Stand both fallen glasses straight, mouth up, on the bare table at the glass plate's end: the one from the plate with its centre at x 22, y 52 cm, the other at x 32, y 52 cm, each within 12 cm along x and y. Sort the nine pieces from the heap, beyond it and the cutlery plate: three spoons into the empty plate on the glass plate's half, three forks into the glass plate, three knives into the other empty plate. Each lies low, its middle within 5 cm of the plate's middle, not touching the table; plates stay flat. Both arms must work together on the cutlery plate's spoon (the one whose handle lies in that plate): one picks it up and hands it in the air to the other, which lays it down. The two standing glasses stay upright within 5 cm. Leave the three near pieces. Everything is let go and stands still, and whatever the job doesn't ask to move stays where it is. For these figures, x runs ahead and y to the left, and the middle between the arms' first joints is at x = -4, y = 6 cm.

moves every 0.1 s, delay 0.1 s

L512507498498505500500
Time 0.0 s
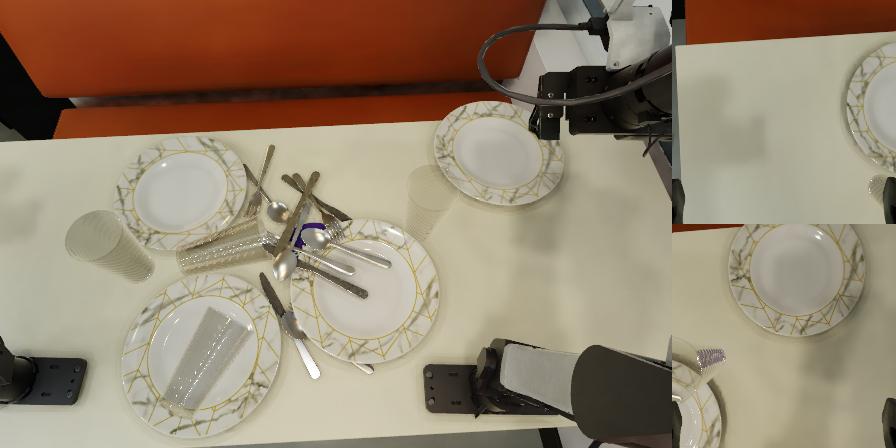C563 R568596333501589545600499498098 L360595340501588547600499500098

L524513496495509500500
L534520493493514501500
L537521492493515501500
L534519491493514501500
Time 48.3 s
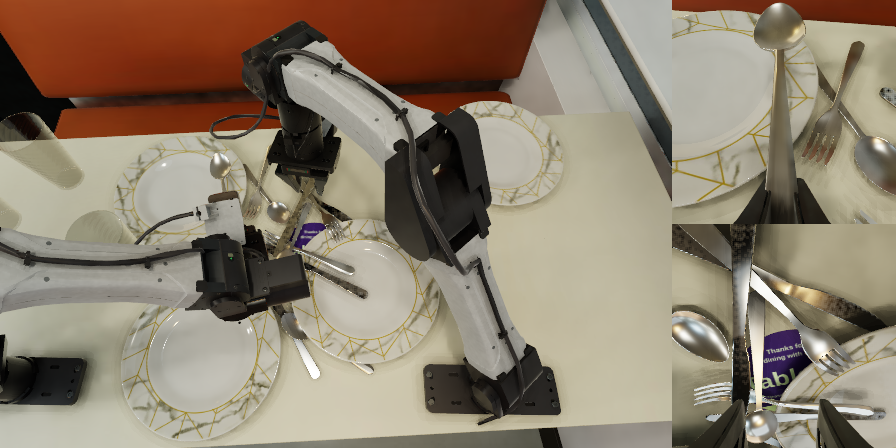C563 R484648341502599484598495479036 L450652330474551582596503528011

R480515507494510507500 L468505515499488496490
R479517508494511507500 L462508517498486497490
R484515506494509506500 L470504514499489497490
R488510503495508505500 L474503512499489496490
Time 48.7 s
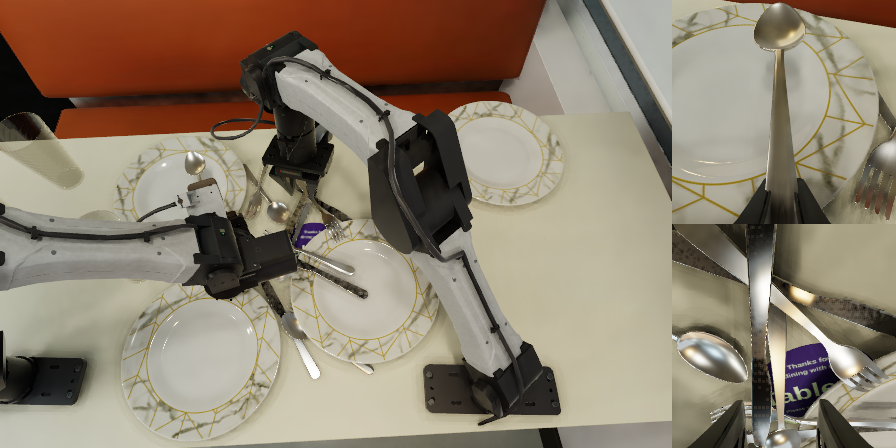C563 R481654343499598480596495474036 L440655336464553577591503541011

R490503502497506506500 L474505511499490497490
R490500502497506506500 L475507511499490497490
R492499501497505505500 L475507511499490497490
R493499501497505505500 L483505507500493498490
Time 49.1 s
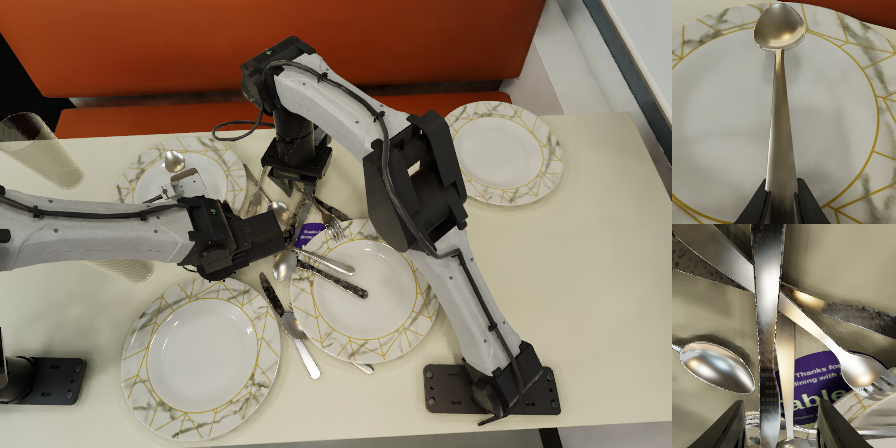C563 R480655343498598479596496472036 L432658340457555571586502551011

R494500501497504504500 L489508503500496499490
R496502500498503502500 L493511500
R497502500 L494513499
R498502499 L493514499
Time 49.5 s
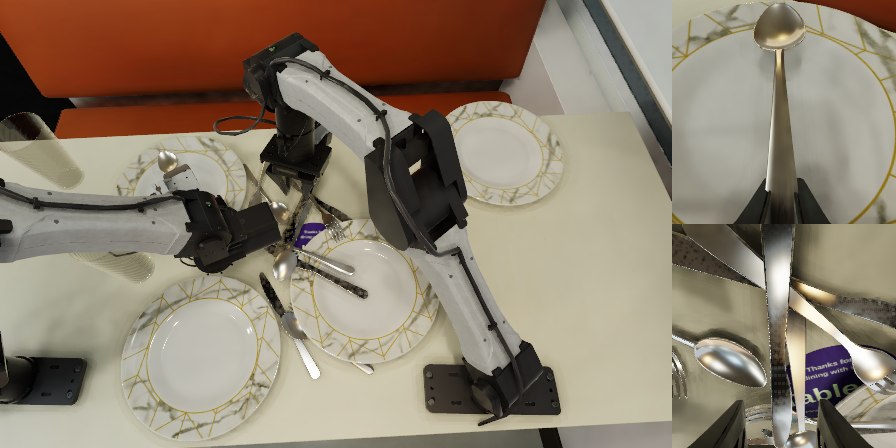C563 R478655344493597477595499468036 L430659342456556570584498554011

L493516499
L492516499
L492516499
L492513499
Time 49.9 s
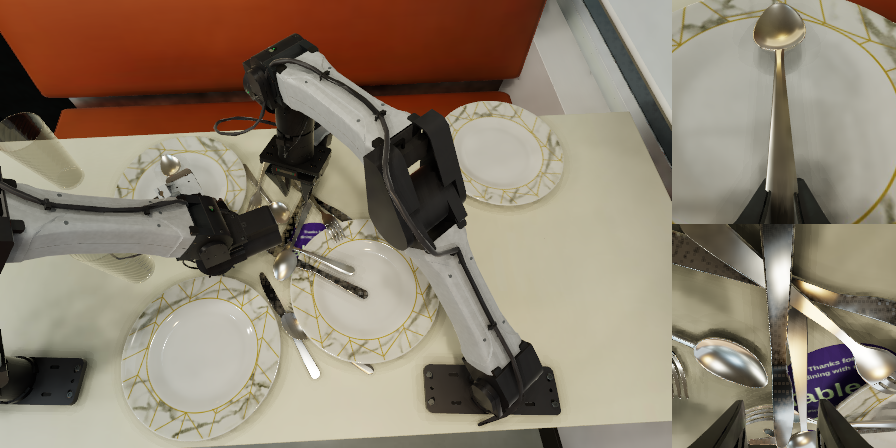C563 R478655344493597476594499467036 L430662342456556570584498555011

L493510499
L493508499
L493507499
L493506499
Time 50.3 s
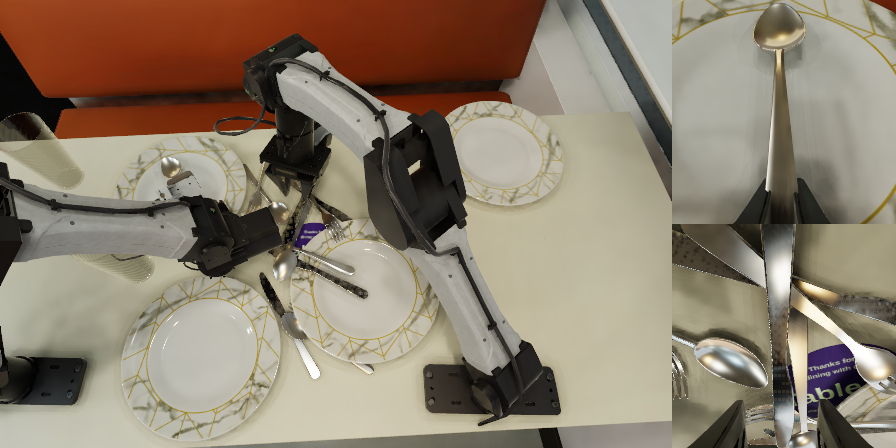C563 R478655344493597476594499467036 L430663342456556570584498555011

L493506499
L495505499
L497503499
hold
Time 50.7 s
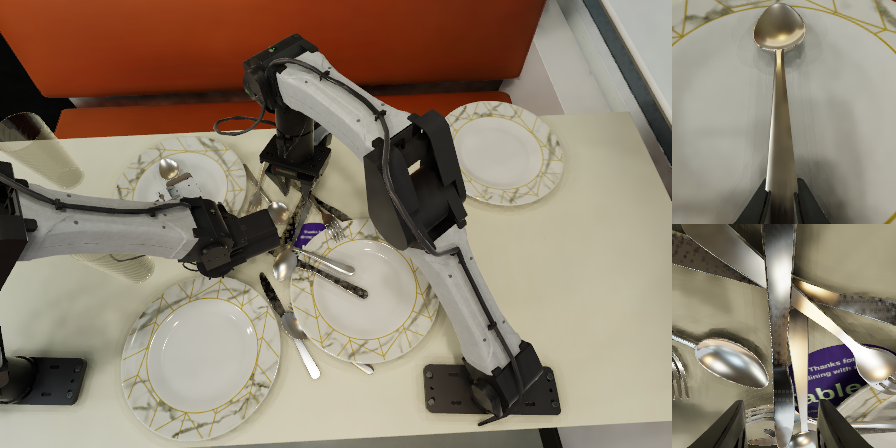C563 R478655344493597477594499467036 L429665341454556569583500555011

hold
hold
hold
R500511501503500499500 L500500500500500500515
R500522501507501498500 L500500500500500500515
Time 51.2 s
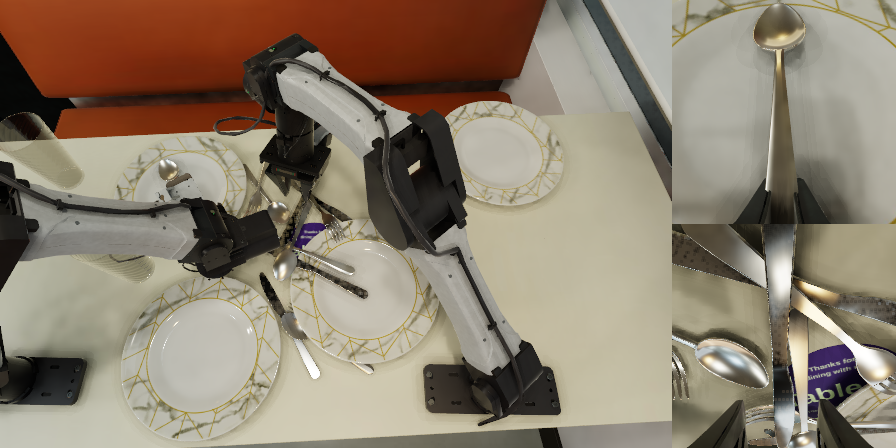C563 R477656345491597479594502467036 L428665341454556569583500555014

R505529495504501496500 L500488500500500500512
R508519490501501495500 L500478500
R503506492 L501471501
R502499493 L506471504502500496500
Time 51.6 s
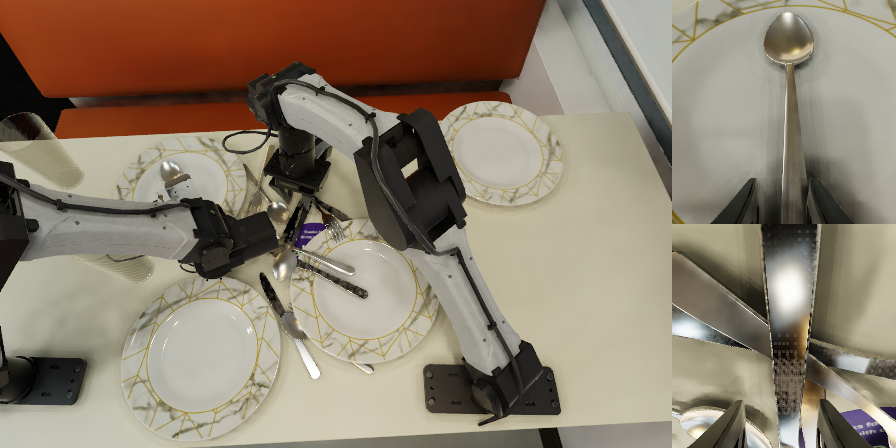C563 R478668346494598481594500466036 L426664340451555567583506555025

R502496493 L510467506504500493500
R502493493 L510467506504500493500
R502493493 L509468505503500494500
R502493493 L509469505503500494500
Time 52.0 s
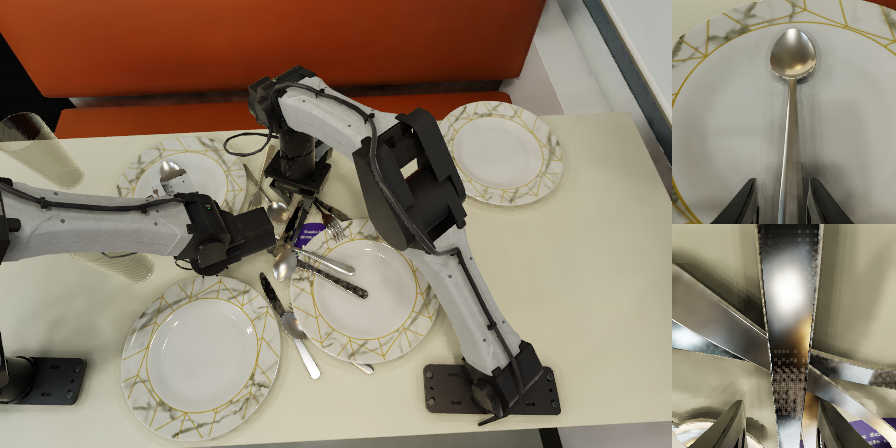C563 R478668346494598481594500466036 L426660340452555568583506555025

R502493492 L509471505503500494500
R501493494 L508472505503500494500
R500493496 L508472504503500494500
R499493499 L508472504503500494500
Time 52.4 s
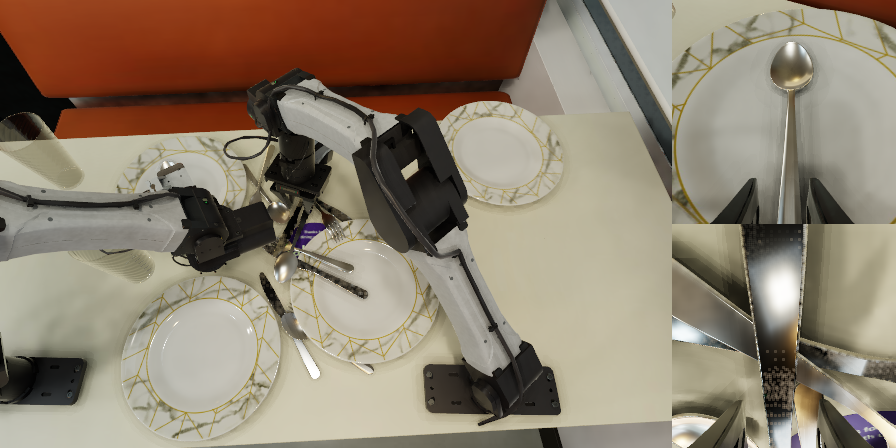C563 R478668344495598481594498466036 L427657341451555568583506555025

R500494501 L508474504503500494500
R500495501 L508477504504500494500
R500497501 L508480504503500494500
L508481504503500494500
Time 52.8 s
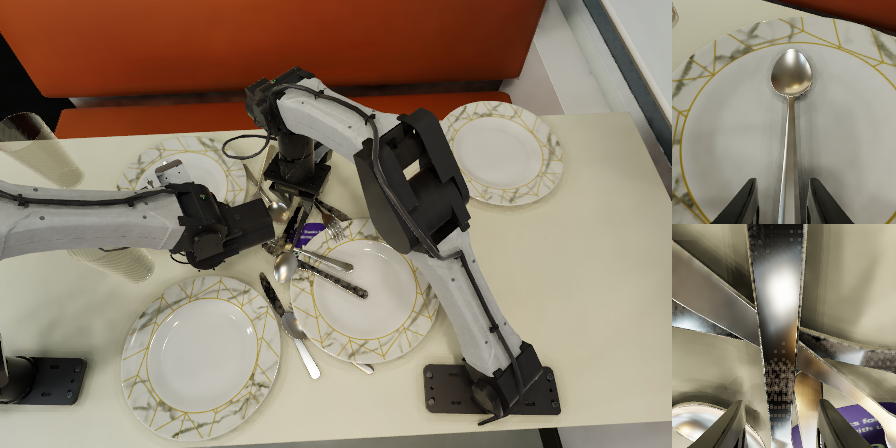C563 R478667344495598482594499466036 L427655341451555568583506555025

L507480504503500494500
L507481504503500494500
L506484503503500495500
L504491502502500497500
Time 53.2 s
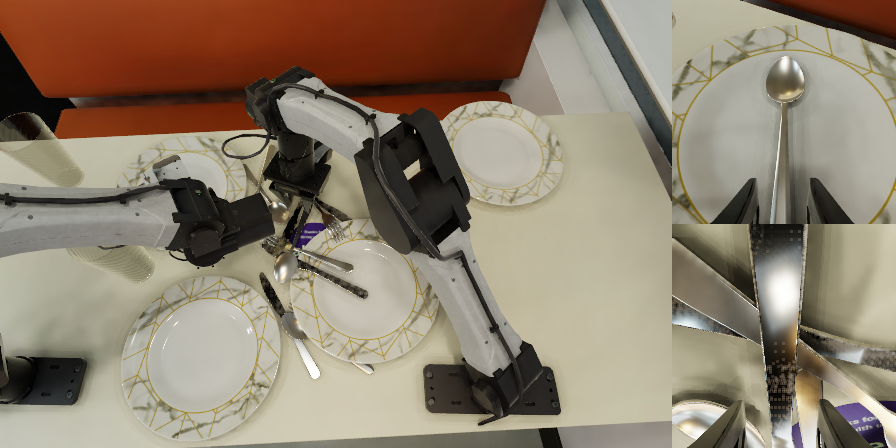C563 R478667344495598482594499466036 L428652341454556569583501555025

L501497500
hold
hold
R500500500501500500464
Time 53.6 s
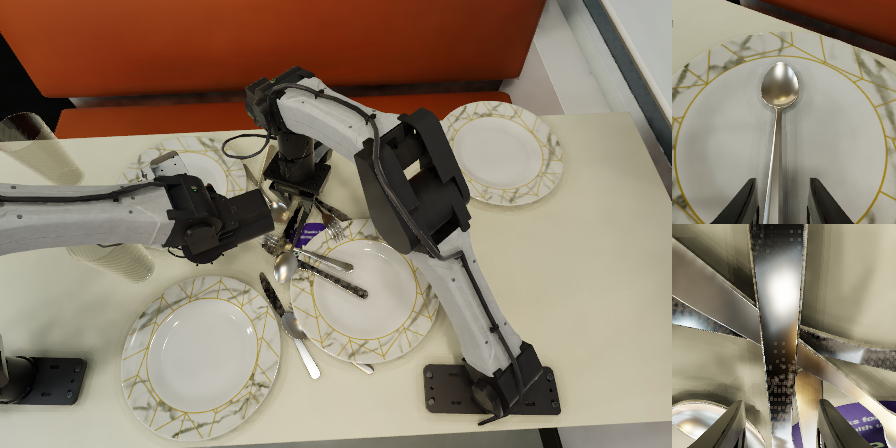C563 R478667344495598482594499466036 L429650342454556569583500555025

R500500500501500501464
R500500500500500500488
R500500500500500500490
R500500500500500500490
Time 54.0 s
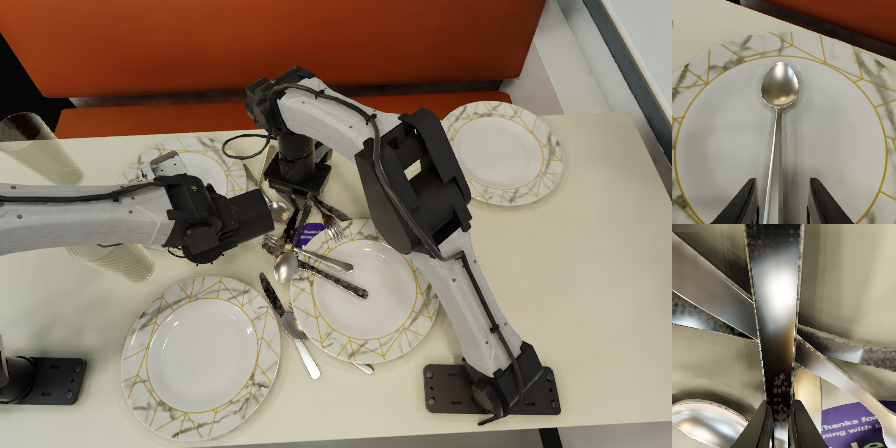C563 R478667344495598482594499466011 L429650342454556569583500555025

R500500500500500500490
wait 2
R500485500
R500470500
R497457504
R493451508504500503490
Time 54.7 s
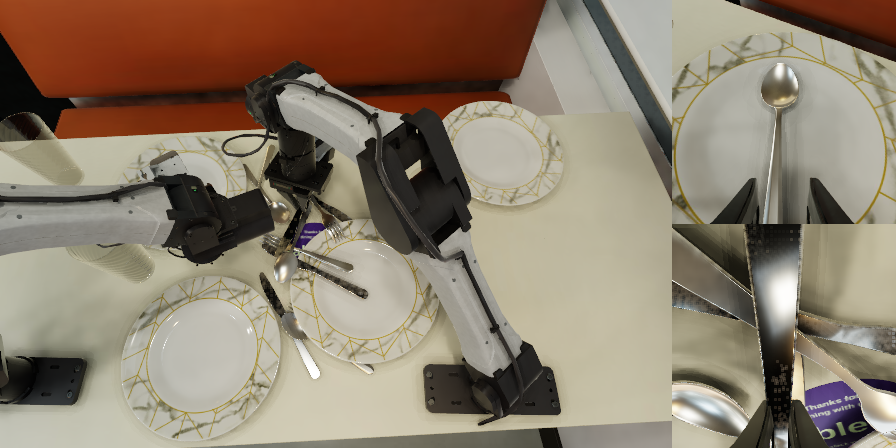C563 R479662342497598480594496466011 L429650342454556569583499555025

R494466507504500503490
R495483506503500503490
R498495503
R498497502
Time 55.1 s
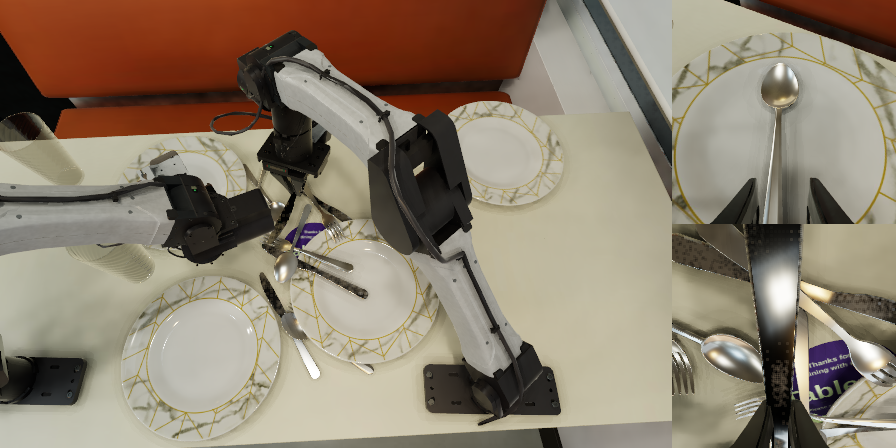C563 R478653344495598482594499466011 L429650342454556569583499555025

R498497502
R498497502
R499498502
hold
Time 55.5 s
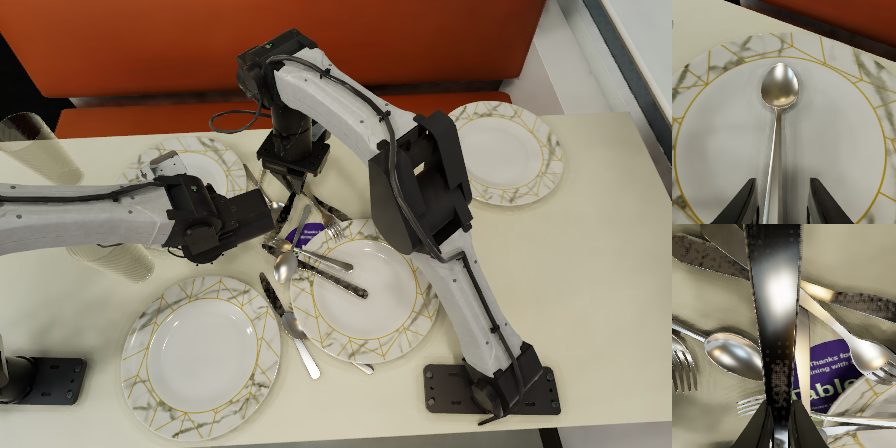C563 R478652344494598483594500466011 L429650342454556569583499555025

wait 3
R500502500
hold
hold
R500502500
R500502500
R500502500
R500503499
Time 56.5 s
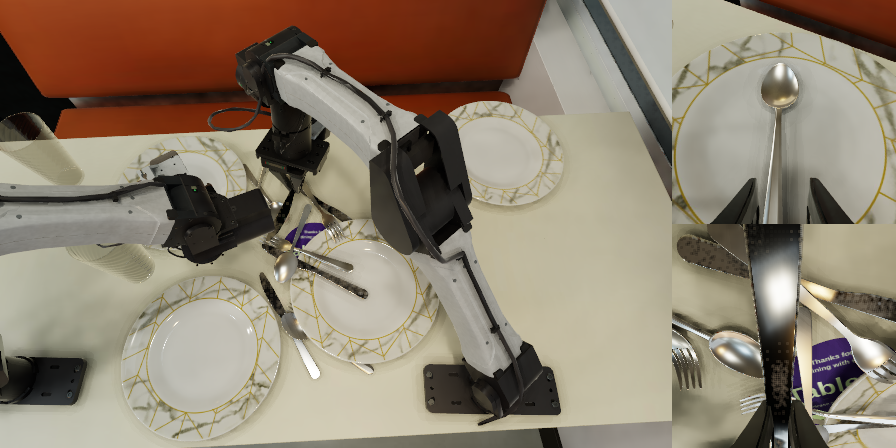C563 R478651345494598484594500466011 L429650342454556569583499555025

R500503499
R501503500
R501503500
R500503499
R500503499
R501503500
R501502499
R512503510501498499490 L507501499497504499500
R522503520503496498490 L515502498494508497500
R522503519503496498490 L514502498493508497500
R529503525504496497490 L516504495490510498500
R531503528505494497490 L520507493488512498500
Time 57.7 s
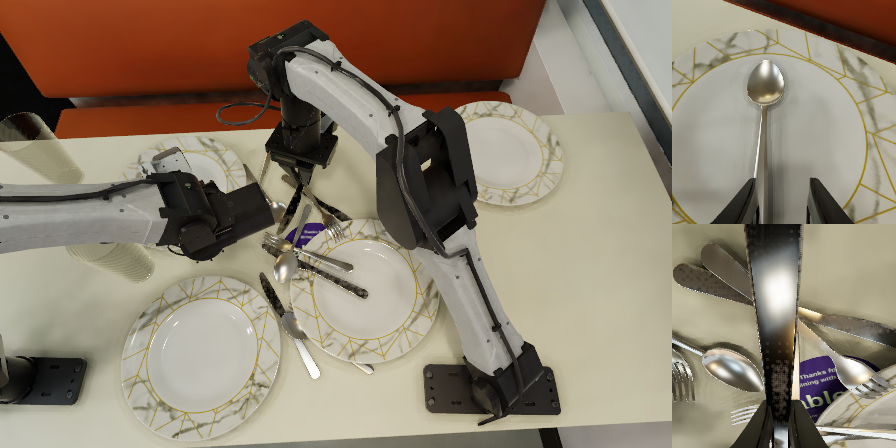C563 R482651348494599485595501468011 L431649342459559570585497552025

R534503532506493497490 L525508492487514497500
R526503525505494498490 L520507493489511498500
R525503526506494498490 L522506492489512498500
R526503529506493498490 L527505493488513497500
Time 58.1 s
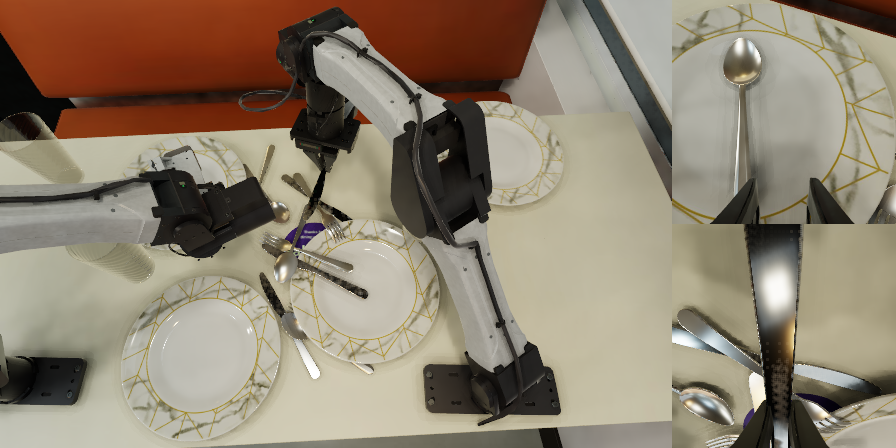C563 R492651356497599489596500472011 L436650341467566567590499544025

R530503533506492497490 L532503493487515495500
R524502527505494498490 L527502495490513496500
R527502525505494498490 L526503493490513497500
R529501526506493498490 L529502493489514497500
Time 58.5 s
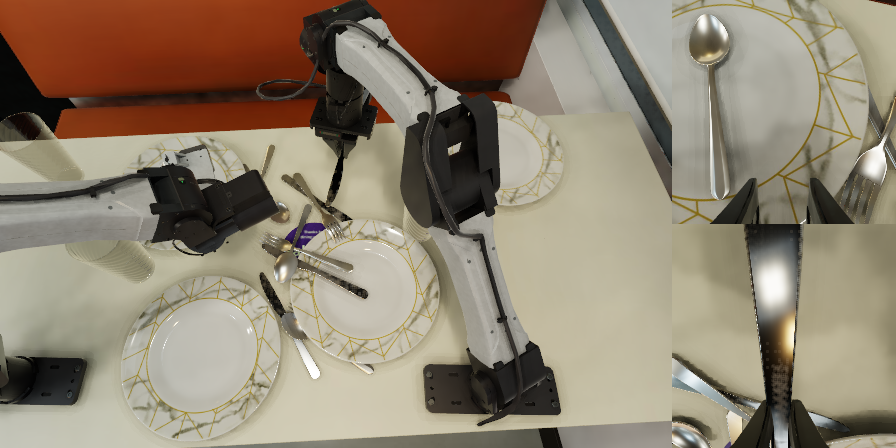C563 R500652364498600492597500477011 L441651340475573563593501535025

R533501531507492498490 L534502493488515495500
R527501524505494498490 L527504494490513497500
R530501523505493498490 L527507493489513498500
R532502522505492499490 L529508492488514498500
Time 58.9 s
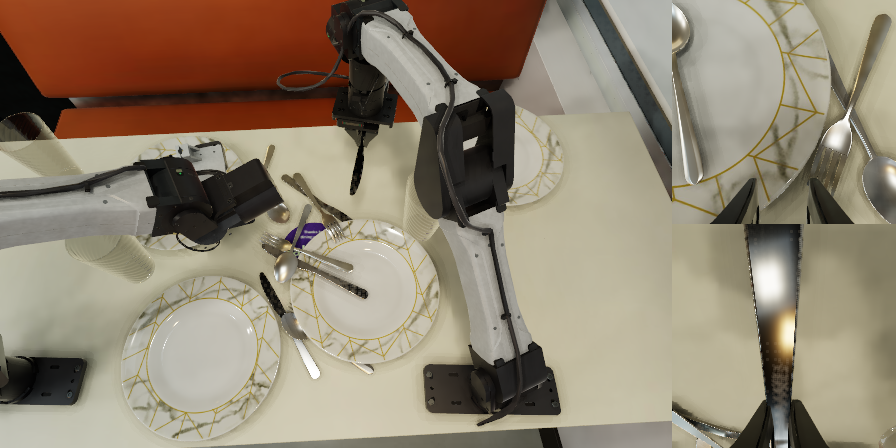C563 R510653371499600497598500482011 L448650339485580559597500525025

R537502523505490499490 L532509492486516498500
R531502515502493498490 L523515492488513501500
R534503510501492498490 L523519491487513502500
R536504509501491498490 L524521491486514503500
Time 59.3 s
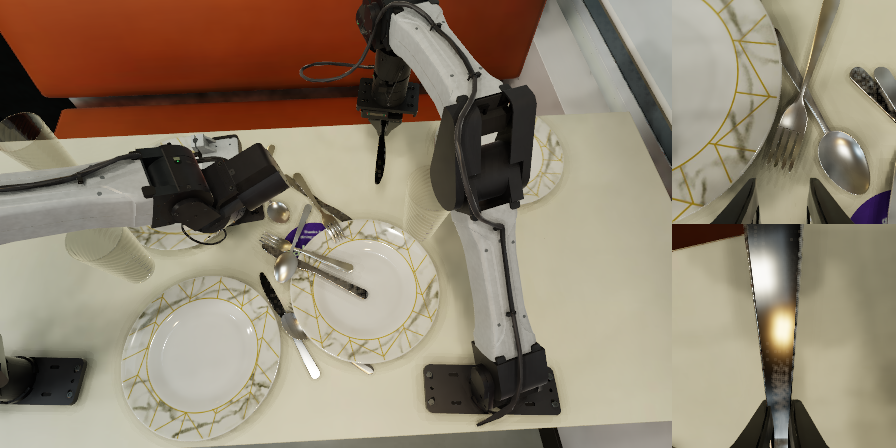C563 R519653377499600500599501487011 L455648338494584554599497515025

R540505508500490499490 L529519492485515502500
R533500506501493499490 L522518493488512502500
R534499504501492499490 L523518493488513502500
R536499501500490499490 L524518493487514502500
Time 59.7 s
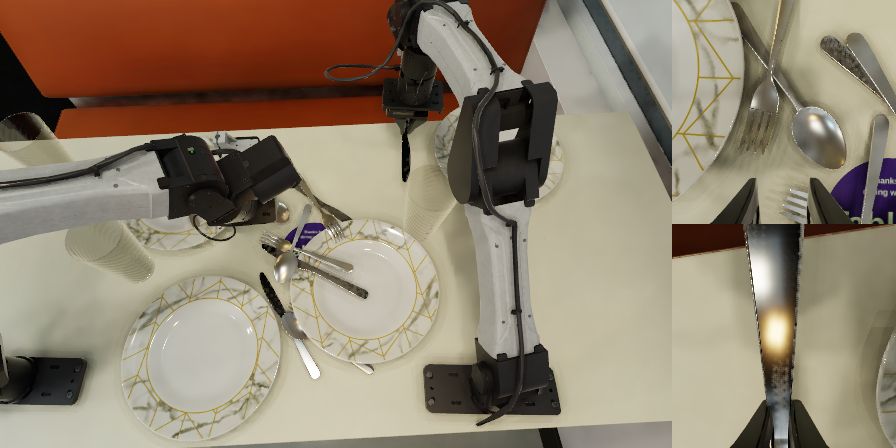C563 R531656379499600499600501494011 L461649337499589545600499504025

R541496501501489500490 L529518493485515502500
R532492502502492500490 L522519493488512502500
R534490500502492500490 L523519492488512501500
R535488500502490500490 L524518492486514502500
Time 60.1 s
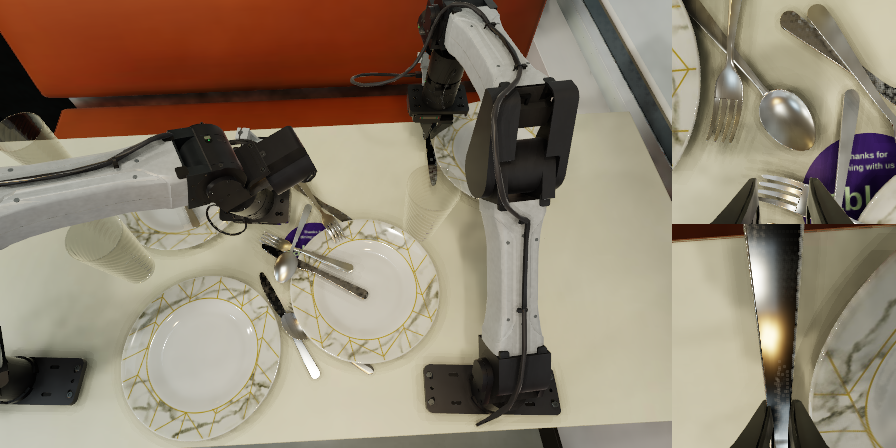C563 R542659379500600496600501500011 L467649335502593537600500494025

R540489498502489500490 L528518492485515502500
R531487500503492500490 L522519494488512502500
R533487499502492500490 L519520494489511501500
R535486500503490500490 L518519494489510502500
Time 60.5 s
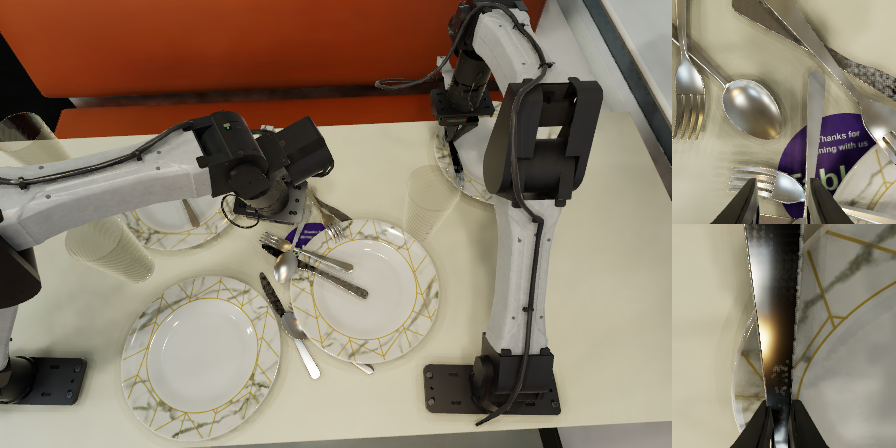C563 R554660378499600493600502508011 L474650334504596527599501483025

R541487499502489500490 L520519495489511502500
R533487500502491499490 L516519496491509501500
R532490500502492499490 L510520497493506501500
R529493502502492499490 L506518497494504501500
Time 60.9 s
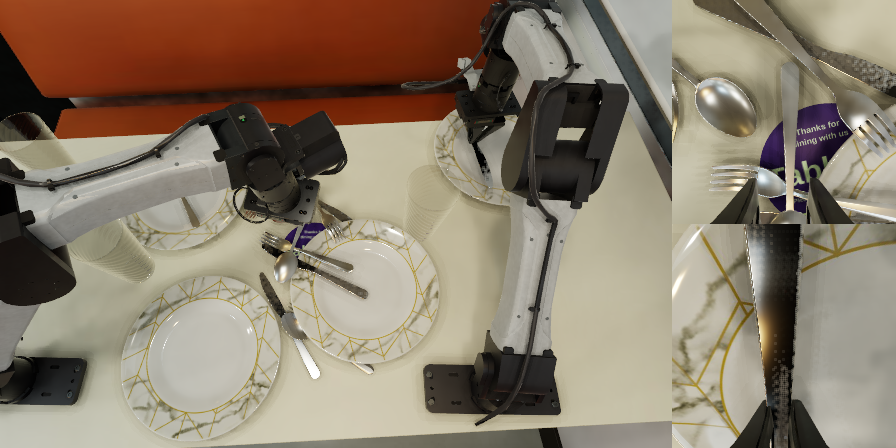C563 R564660377499600492599502514011 L478650333505598521597500477025

R527495502502491499490 L505518498495503501500
R527497502502493499490 L504519498495502502500
R522499502501494499490 L503519498496502502500
R514503502500496499490 L502517498496502502500
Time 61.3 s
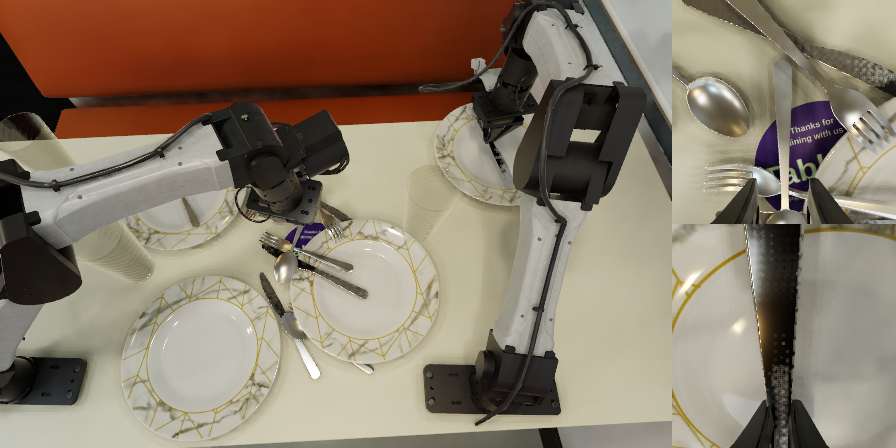C563 R572660376499600493598502522011 L479652333505598519597500475025

R507508503501497499490 L500509498497501501500
R505511502 L501504500
R505512500 L501500500
R504513496
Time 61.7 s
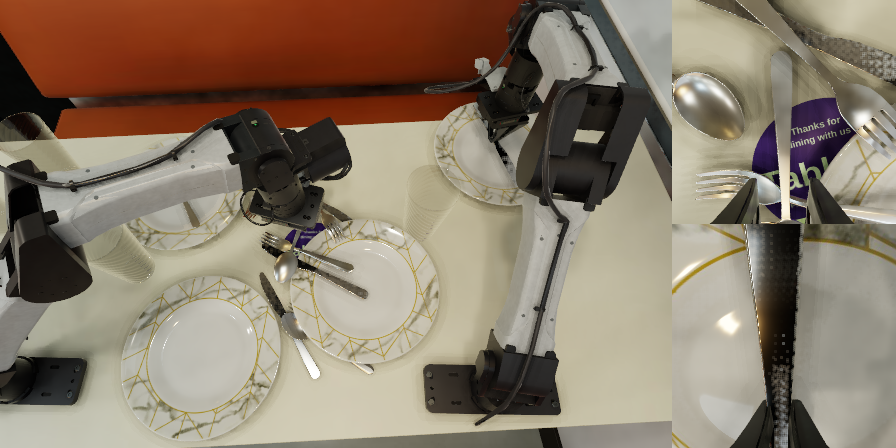C563 R573661378500600495597501524011 L479655332504599516597500474025

R505514496
R505514496
R505511497
R505508497
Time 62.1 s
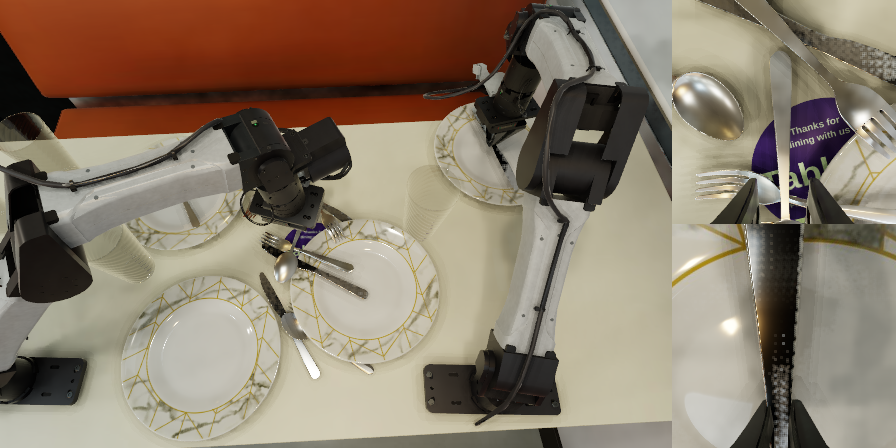C563 R573664378500600495597501524011 L479655332504599516597500474025

R505507497
R505507497
R505507497
R504505497
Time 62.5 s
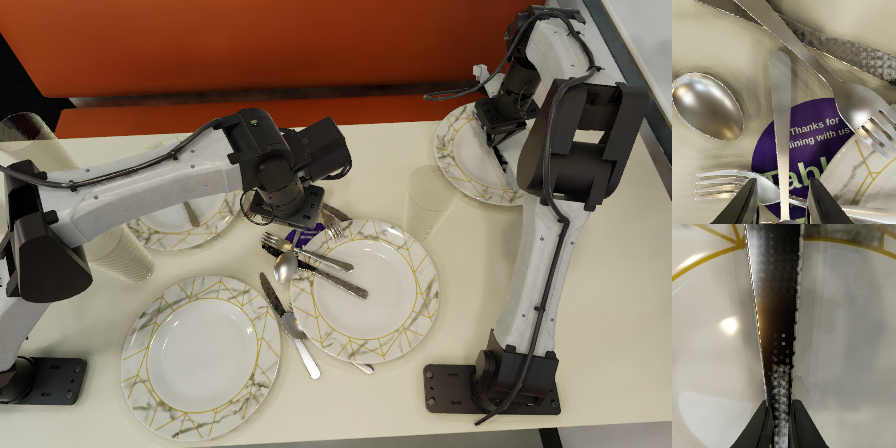C563 R574665377500600494597501524011 L479655332504599516597500474025

R502504498
R500503499
hold
hold
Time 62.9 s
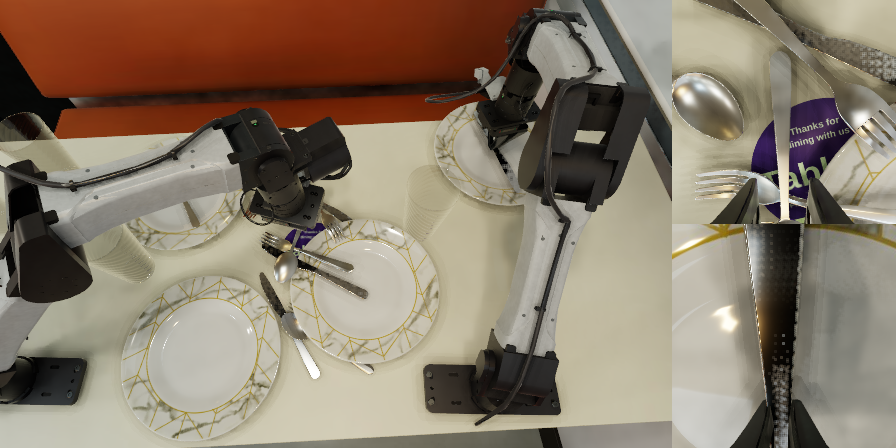C563 R575665377500600494597501524011 L479655332504599516597500474025

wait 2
R499500500500499500515 L500509501501499500507
R500500500500499500515 L500517502501499500507
R499485500500500500512 L498527501500498501505
R499470500 L494531499499498503500
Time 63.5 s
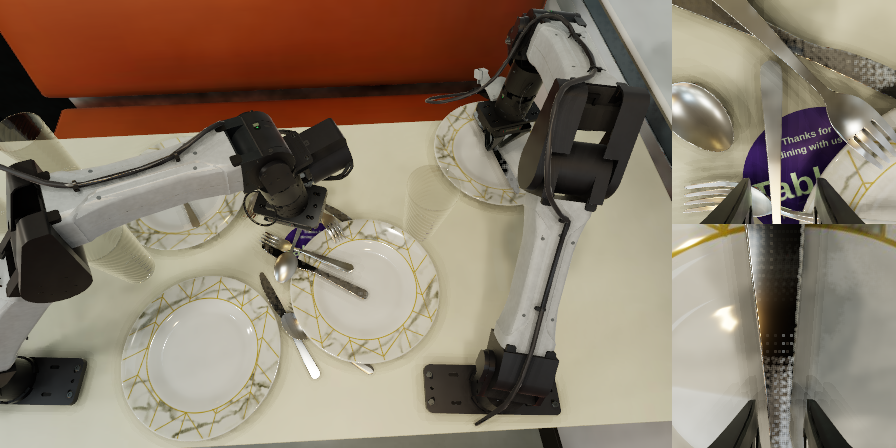C563 R575666377500600493597501525024 L480657333506598517597498474032

R500455504 L494531499499498503500
R501448510504500499500 L493532498499498503500
R501464509504500499500 L492526498499498503500
R501483508504500500500 L491519497499498503500
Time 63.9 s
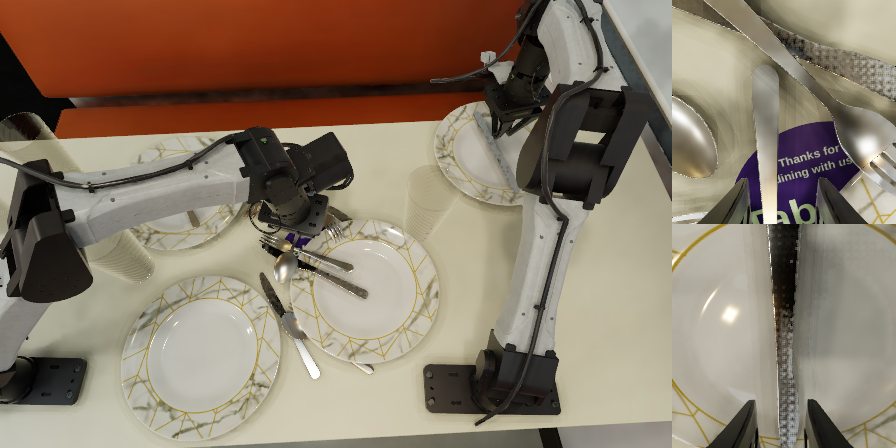C563 R575653376500600491597502525025 L481664333507598517597498474034

R500495504 L493512498499499503500
R499497502 L494508499
R500495502 L494507499
R500493502 L494507499
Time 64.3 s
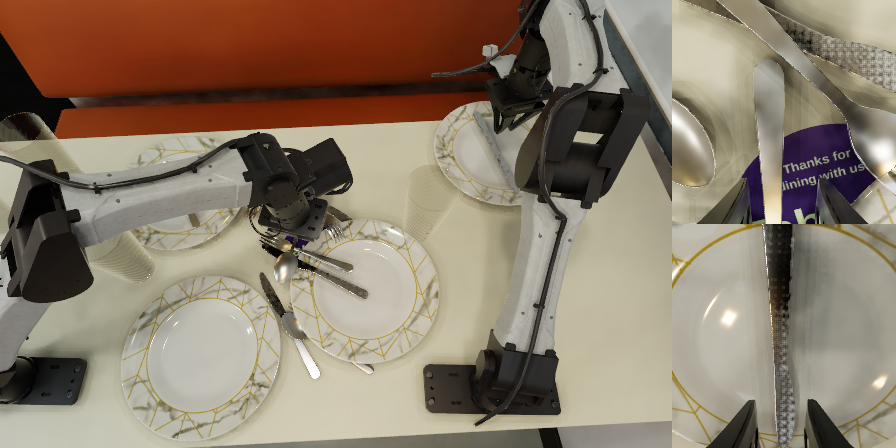C563 R575652377500600492597502525025 L480666333506598517597499474034

R500493502 L494507499
R500495502 L496506499
R500497501 L497504500
L498503500500499501467
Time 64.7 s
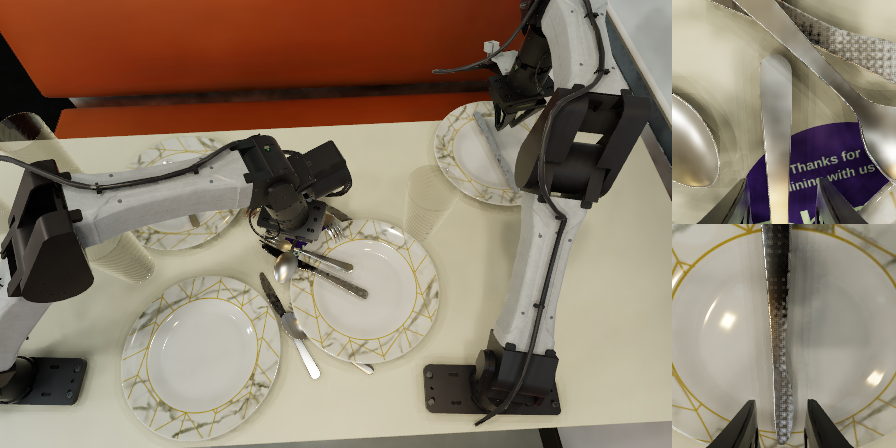C563 R575651378501600494597501525025 L479667333504599516597500475034

L499502500500499500467
L499501501500500500490
L500501500500500500492
L499501500500500500492
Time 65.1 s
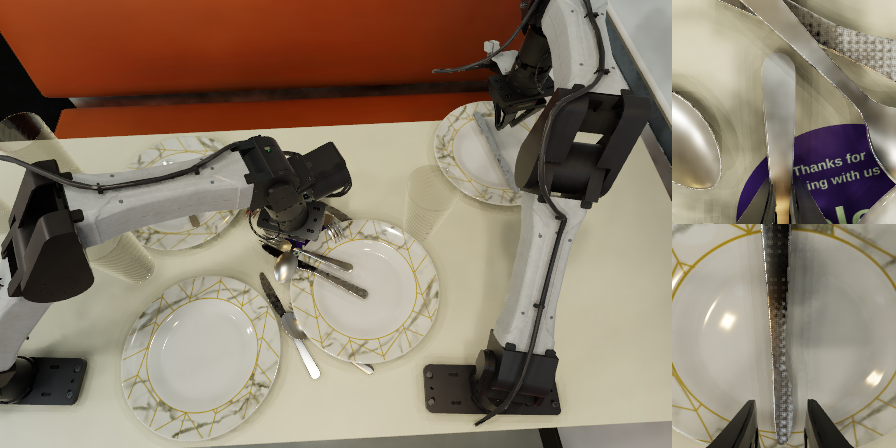C563 R575651378501600494597501525025 L479667333504599517597500475010

L499501500500500500492
hold
hold
L499487499
L499476498
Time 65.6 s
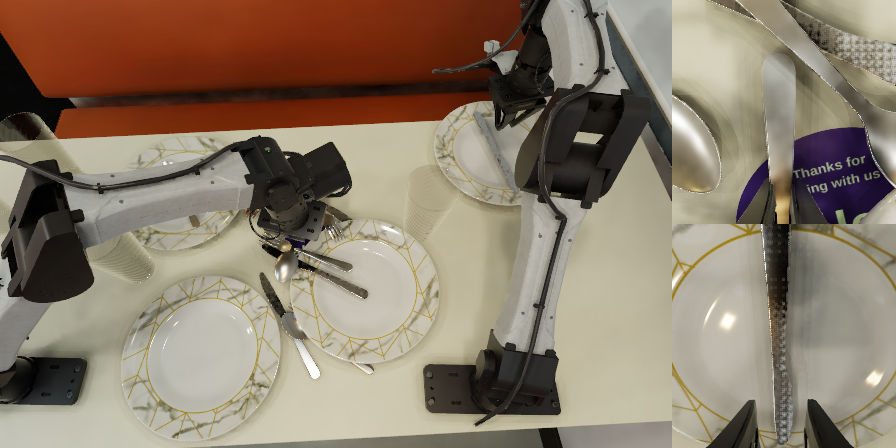C563 R575651378501600494597501525025 L479667333504598517597501475010

L501468500
L509469504502500496492
L512469505503500494492
L509471504502500495492
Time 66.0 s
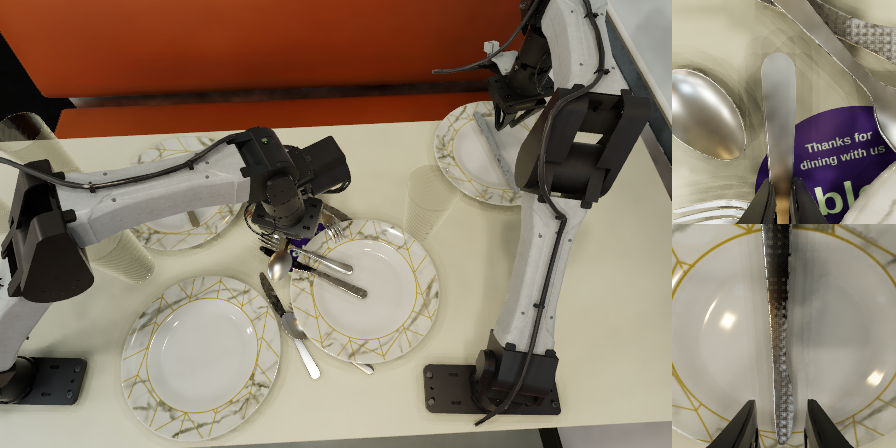C563 R575651377501600493597501525025 L477663332500599515597504475010

L508471503502500495492
L509472504502500495492
L508474504502500495492
L509475504502500495492
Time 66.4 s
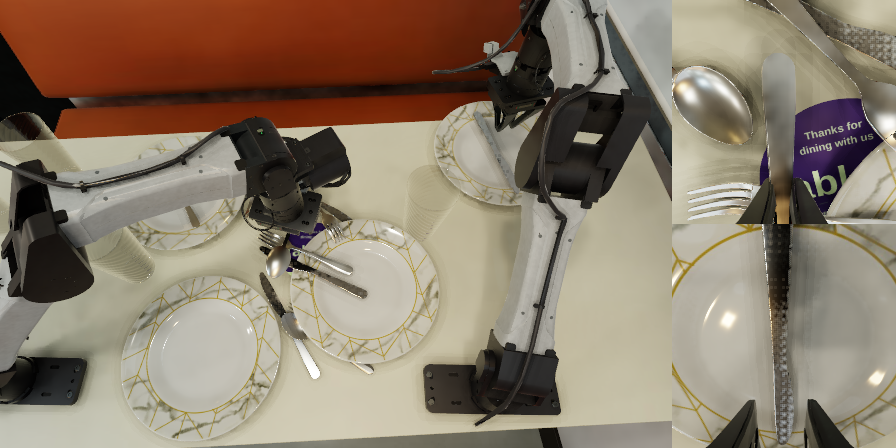C563 R575651377500600493597501525025 L477658332500599515597504475010

L508477503502500496492
L508478503502500496492
L508481503502500496492
L507486503501500496491
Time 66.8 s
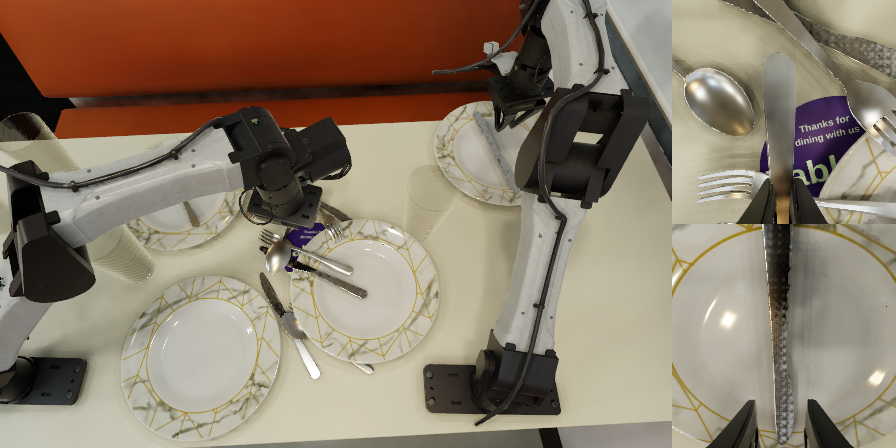C563 R575651377500600493597501525025 L477654332501599516597503475010

L507488503501500496492
L506489502501500497492
L506489502501500497492
L506489502501500496492
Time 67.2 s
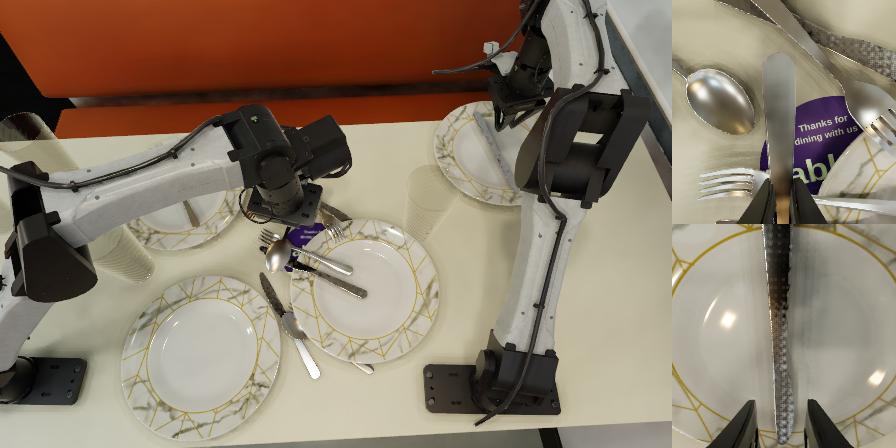C563 R575651377500600493597501525025 L477654332501599516597503475010

L507489502501500496492
L505490501501500497492
L504492501
L501497500
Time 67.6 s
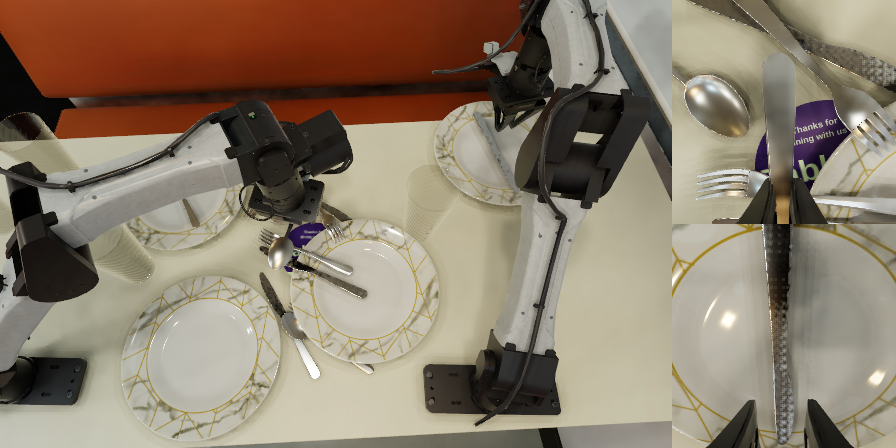C563 R575651377500600493597501525025 L479652333503598517597501476010

L501498499
L501498499
L501498500
L500498500
hold
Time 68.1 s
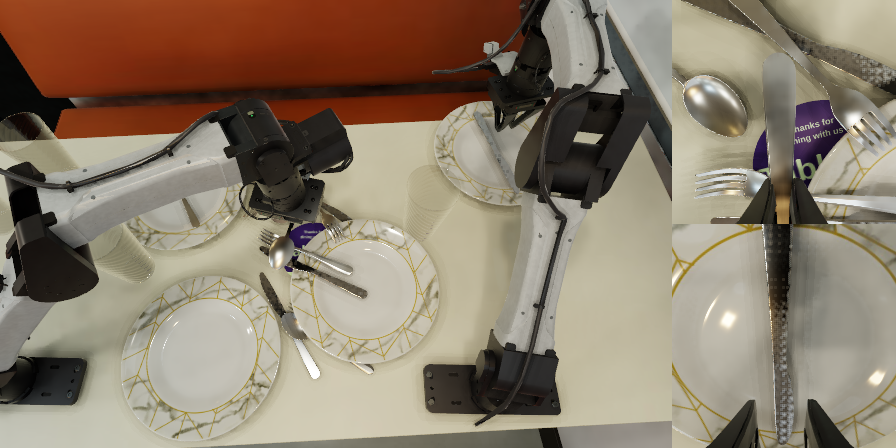C563 R575651377500600493597501525025 L479651333504598517597500476010

hold
R486499497501499500500 L490499504501496500492
R471500494502497500500 L481499510502492500492
R472498496503497500500 L480498509502491500491
R461495497504496500500 L476488514504489498492
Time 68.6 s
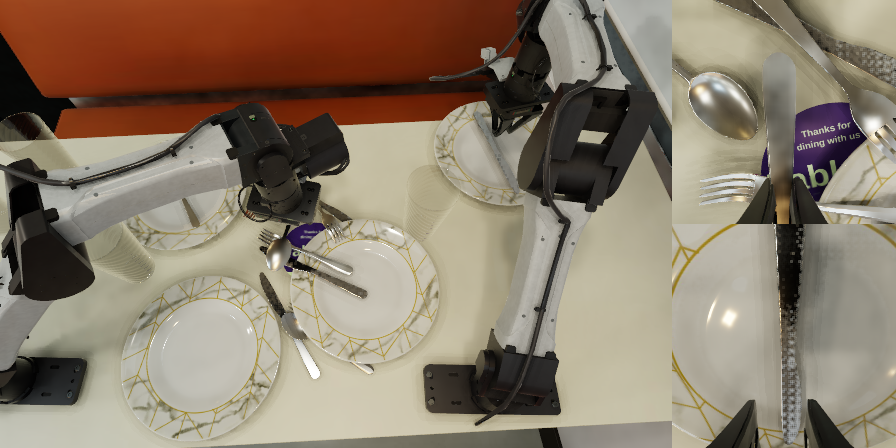C563 R571652374501600493596501527025 L475656334500599515598503481010

R457497497504496501500 L474482516506487497492
R453500494504497501500 L468482518506485498492
R464500497503498501500 L476485514506489498492
R463499496503498502500 L475488514506489499491
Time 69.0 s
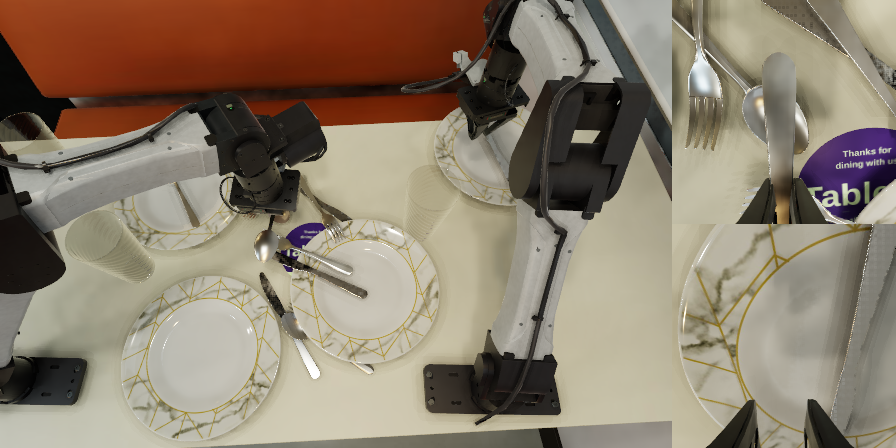C563 R561652373501600496595500531025 L468654339500598518600501492010

R461500496504498502500 L472490514506488500492
R452500494504497503500 L466490516506485500491
R461499496503498503500 L474488514506489499492
R461499495503499503500 L473488514506488499492
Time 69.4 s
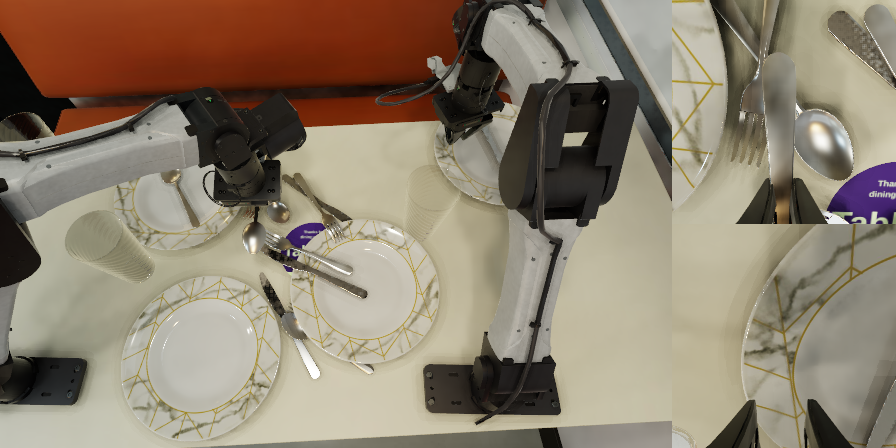C563 R550652371502600499594499535025 L460654343497598520600502505010

R460501494503499503500 L471489514506488500492
R453501491503498503500 L465491515506486500492
R462500494503498503500 L473490514506489500492
R462500492503498503500 L472491514506488500492
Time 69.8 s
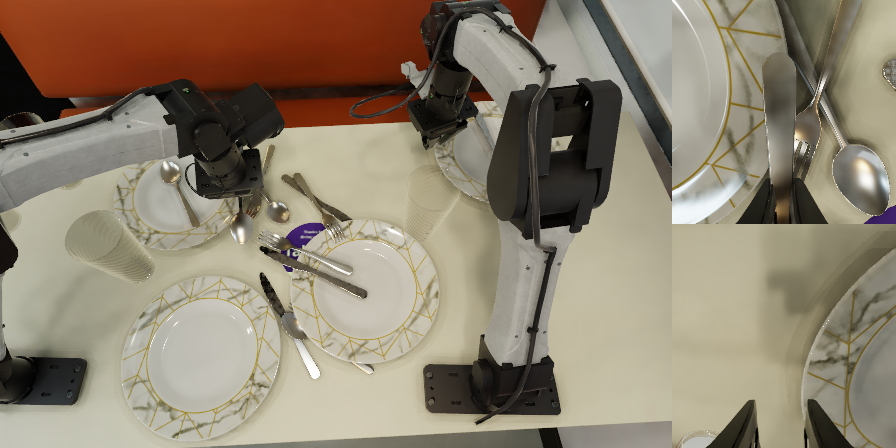C563 R537652368501600501592499539025 L450654348494597522598502520010

R461501490503499503500 L469493514507487500492
R454501486503498503500 L463494515507486501492
R463500489503498503500 L471492512506489501491
R465500488503499503500 L471493513506489501492
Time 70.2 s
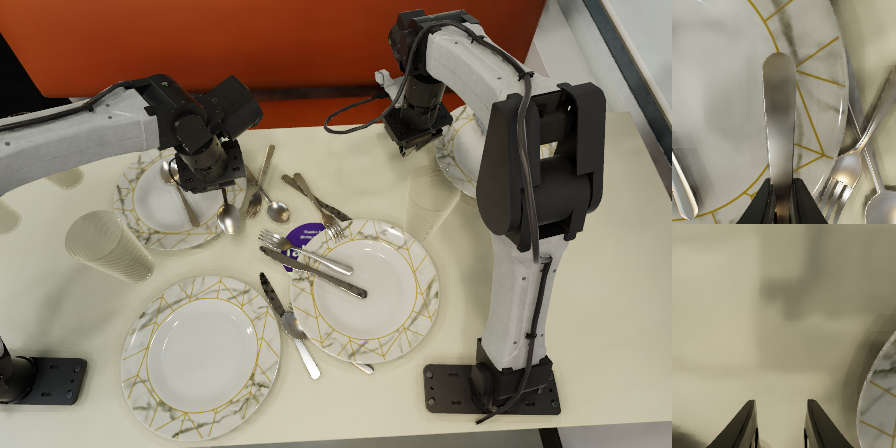C563 R528653365500600504591499542025 L442655352491597524595502531010

R463501486503499503500 L469496515506488501491
R456502482503498503500 L463499516506486502492
R465502486502498503500 L470496513506489502492
R467502485502499503507 L472498512506490502492
